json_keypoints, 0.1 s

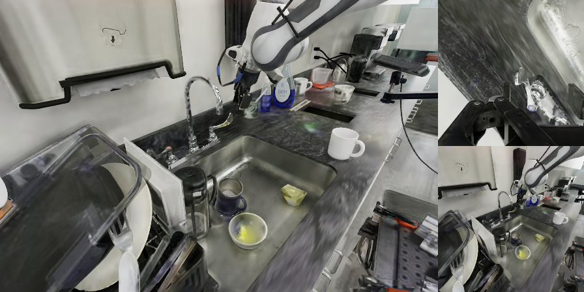R 720 -119 149, 32 -4 -95, -67 69 -26, 65. Camera 313 523 453, 52 -67 -53, -80 -60 -4
{"arm": {"points": [680.9, -113.3, 262.0, 748.2, -147.8, 159.6, 691.0, -89.2, 137.5]}}

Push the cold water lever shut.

{"arm": {"points": [667.8, -110.8, 269.0, 736.8, -146.3, 167.2, 676.4, -84.8, 144.0]}}
